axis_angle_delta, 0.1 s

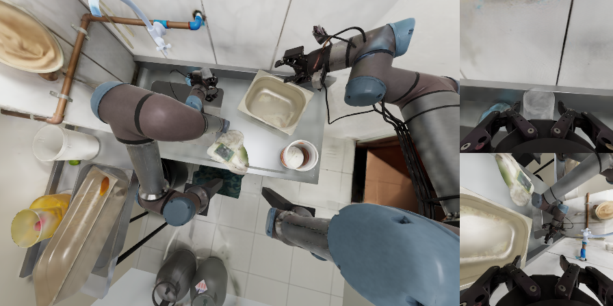R 641 -29 267, 13 75 -64, 7 64 77, 88. L 740 358 63, 88 8 -47, 9 -100 0, 88. Camera 229 70 773, 9 9 -99, 17 -98 -7

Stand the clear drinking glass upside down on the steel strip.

right position: 0.0 0.0 0.0; rotation: 0.76 0.51 0.41 0.1
left position: -0.7 -0.1 0.3; rotation: -0.55 -0.35 -0.75 0.1; gripper: 8.8
